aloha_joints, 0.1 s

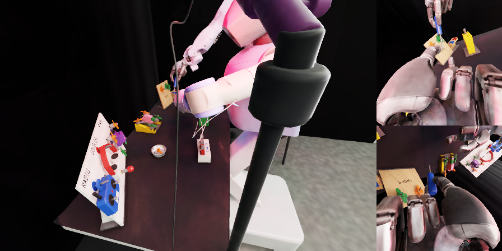R joints 155 -31 -93 107 -5 -16 -3, 487 -283 217, 11 44 -89, -74 64 22, 18, tips -49 -75 197, -46 -102 198, -28 -75 101, -8 -76 93, 11 -84 84. L joints 84 -22 -19 86 55 -16 -9, 434 -150 156, 19 -97 17, -19 -21 -96, 33, tips -49 74 196, -47 116 195, -28 79 96, -7 80 91, 13 87 82. Camera 236 816 597, 12 -82 -55, -99 -15 0
[1.473, -0.378, -0.326, 1.503, 0.956, -0.284, -0.159, 0.34, -0.049, 0.074, 0.196, -0.047, 0.116, 0.195, -0.028, 0.079, 0.096, -0.007, 0.080, 0.091, 0.013, 0.087, 0.082, 2.701, -0.542, -1.615, 1.861, -0.085, -0.278, -0.051, 0.19, -0.049, -0.075, 0.197, -0.046, -0.102, 0.198, -0.028, -0.075, 0.101, -0.008, -0.076, 0.093, 0.011, -0.084, 0.084]

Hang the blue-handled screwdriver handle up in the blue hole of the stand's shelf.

[1.499, -0.375, -0.350, 1.511, 0.909, -0.290, -0.151, 0.36, -0.049, 0.074, 0.196, -0.047, 0.116, 0.195, -0.028, 0.079, 0.096, -0.007, 0.080, 0.091, 0.013, 0.087, 0.082, 2.700, -0.526, -1.622, 1.839, -0.080, -0.260, -0.075, 0.10, -0.049, -0.075, 0.197, -0.046, -0.102, 0.197, -0.028, -0.074, 0.101, -0.008, -0.076, 0.093, 0.011, -0.084, 0.084]
